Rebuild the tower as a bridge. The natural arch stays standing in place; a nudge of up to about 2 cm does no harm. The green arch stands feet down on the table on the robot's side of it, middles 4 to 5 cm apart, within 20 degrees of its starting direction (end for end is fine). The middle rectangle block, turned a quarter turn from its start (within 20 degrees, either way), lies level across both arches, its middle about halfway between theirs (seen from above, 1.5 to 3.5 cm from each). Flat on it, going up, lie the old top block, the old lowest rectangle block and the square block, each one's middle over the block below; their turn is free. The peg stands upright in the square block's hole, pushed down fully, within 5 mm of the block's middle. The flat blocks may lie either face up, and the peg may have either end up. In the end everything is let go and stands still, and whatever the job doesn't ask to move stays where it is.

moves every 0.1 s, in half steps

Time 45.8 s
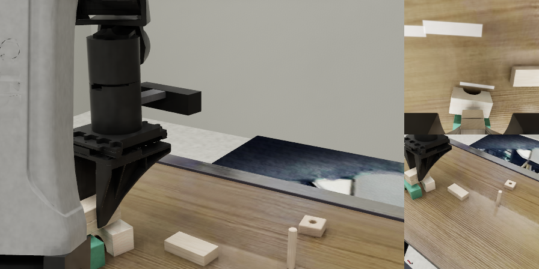C519 R469576393501600499580499440024

hold
R500502500
R500506500498500500490
R500510498
R500512496494500499490
R500512496494500499534
R500512496494500499534
R500512496494500499524
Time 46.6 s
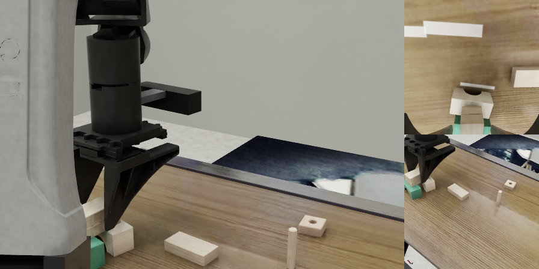C519 R469576394501600499580499440056

R500512496
R500512496
R500512496
R500508496
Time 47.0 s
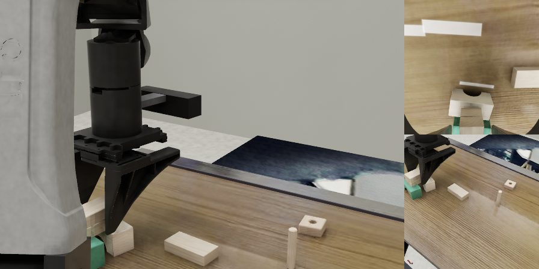C519 R469577393501600497580498440057

hold
R501468508504500500500
R500438516508498501500
R504418522512498499518
